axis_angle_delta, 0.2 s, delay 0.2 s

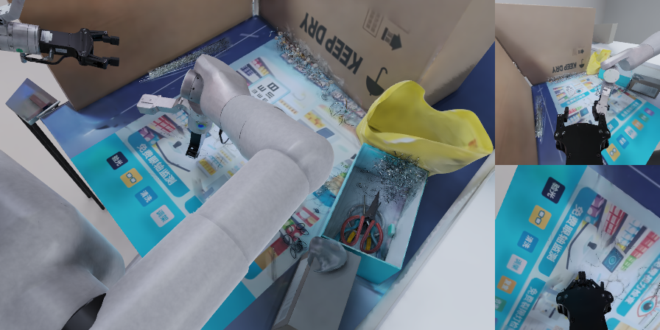R 408 58 34, -7 21 -98, 96 26 -1, 0. L 406 242 289, 65 -68 -34, -72 -69 0, 60. Camera 46 -336 806, 44 28 -85, 54 -84 0

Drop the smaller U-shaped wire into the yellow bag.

right position: 0.3 0.0 0.3; rotation: 0.55 -0.77 -0.31 0.4; gripper: 0.0
left position: 0.0 0.0 0.0; rotation: -0.88 -0.36 -0.31 0.1; gripper: 6.0
